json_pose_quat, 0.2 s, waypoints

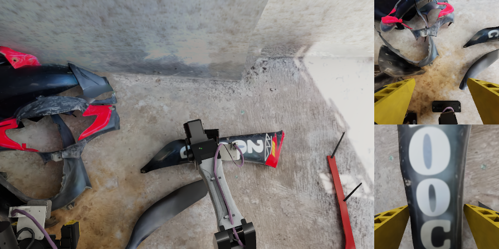R 491 -168 56, 19 -40 -90, -98 -5 -18, 93. L 270 273 310, 46 0 -89, -1 -100 0, 94. Camera 342 -23 1026, 24 -5 -97, -1 -100 5
{"right": {"position": [0.491, -0.168, 0.056], "rotation": [0.077, 0.693, -0.684, 0.212], "gripper": 0.093}, "left": {"position": [0.270, 0.273, 0.310], "rotation": [0.002, 0.972, -0.003, 0.235], "gripper": 0.094}}

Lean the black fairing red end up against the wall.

{"right": {"position": [0.496, -0.171, 0.049], "rotation": [0.071, 0.699, -0.677, 0.218], "gripper": 0.094}}
